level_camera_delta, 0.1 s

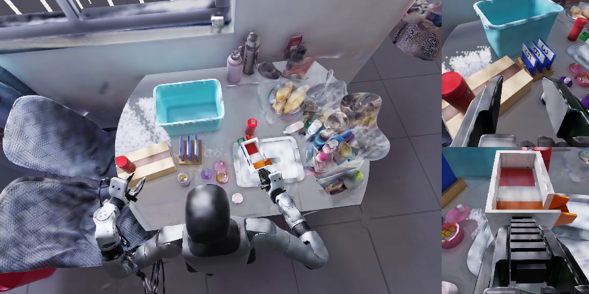R 172 960 271, -39 37 85, 92 11 37, 22. L -301 816 213, 35 38 85, 92 0 -38, 40. Camera 1068, -1 93 37, 100 1 0

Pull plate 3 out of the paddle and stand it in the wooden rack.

R520505498499506494478 L500500500500500500501
